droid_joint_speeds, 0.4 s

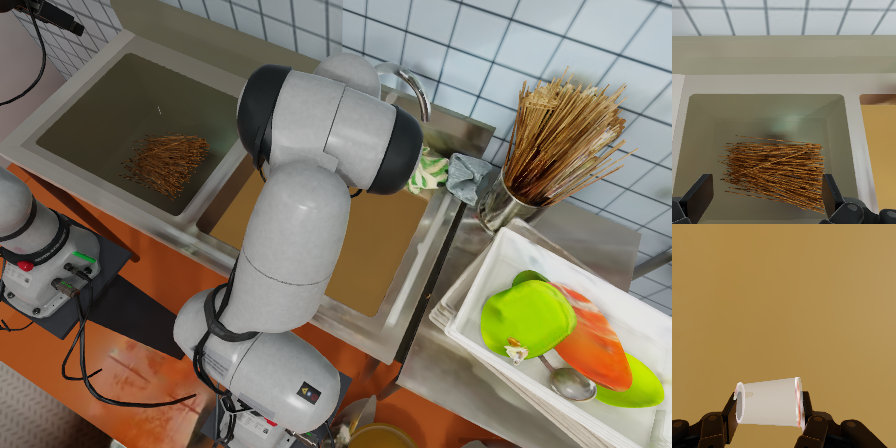R joints -4 35 21 -131 -27 153 117, 445 -137 198, -13 -4 -99, -97 -21 13, 53. L joints 4 -63 8 -160 3 124 8, 348 360 651, 48 -2 -88, -1 -100 2, 90. Camera -29 -447 1208, 39 21 -90, 47 -88 0

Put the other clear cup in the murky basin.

[0.17, 0.33, -0.10, 0.26, 0.03, 0.04, 0.24, 0.86, 0.00, 0.00, 0.00, 0.00, 0.00, 0.00, 0.00, 0.00]
